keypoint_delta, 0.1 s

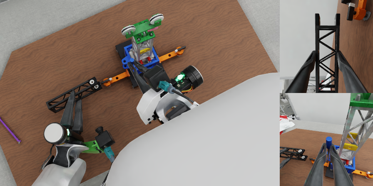R -10 622 163, -59 27 76, 80 2 61, 7. L -136 729 110, 9 14 99, 20 97 -16, 34. Camera 817, 0 99 17, 100 0 0

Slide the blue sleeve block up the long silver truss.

R497506506504499504493498496 L510508507491456508506522496
